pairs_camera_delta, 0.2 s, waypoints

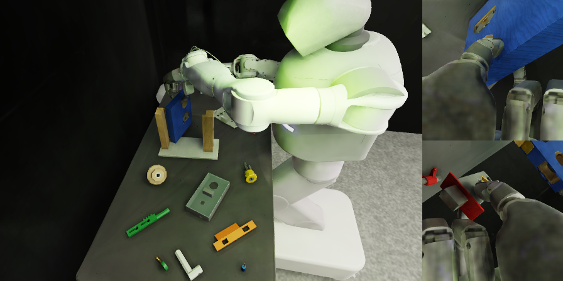R -12 -284 1255, -60 76 23, 52 60 -61, 17, tips -48 -79 196, -46 -104 196, -29 -73 101, -9 -76 96, 11 -84 87. L -141 -171 1036, -14 77 62, -91 -36 23, 26, tips -44 79 195, -45 115 195, -23 80 98, -2 81 92, 15 86 84. Camera 826, 0 -70 -72

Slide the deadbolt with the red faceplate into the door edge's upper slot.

R: position x=-7 y=+2 z=-11 rotation rx=-0.2 ry=-2.8 rz=-2.2 grip=-17 thumb thumb_x=+0 thumb_y=+0 thumb_z=+0 index index_x=+0 index_y=+0 index_z=+0 | L: position x=+0 y=+0 z=+0 rotation rx=+0.0 ry=-0.1 rz=+0.0 grip=-26 thumb thumb_x=+0 thumb_y=+0 thumb_z=+0 index index_x=+0 index_y=+0 index_z=+0 middle middle_x=+0 middle_y=+0 middle_z=+0
